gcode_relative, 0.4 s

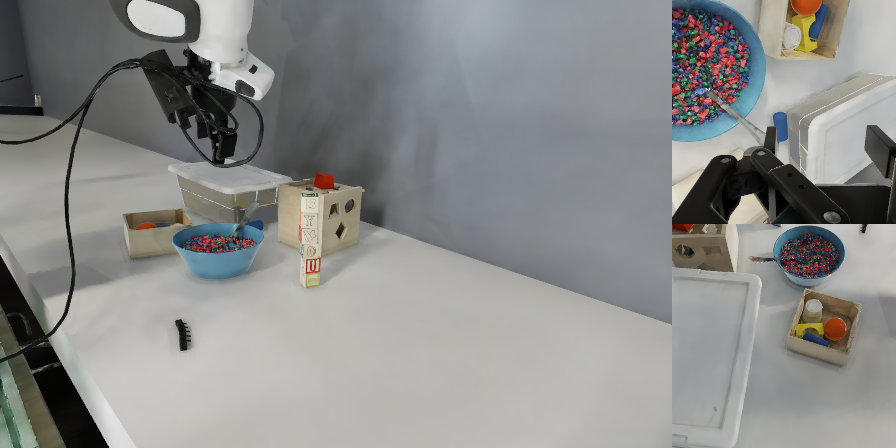R 434 -30 237, 22 56 -80, 4 81 58, 70. Camera 43 -746 356, 69 66 -31, 70 -71 6

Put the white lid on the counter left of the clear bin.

G91 G1 X38.1 Y29.0 Z-40.9 A15.7 B2.1 C-12.5 S55.4
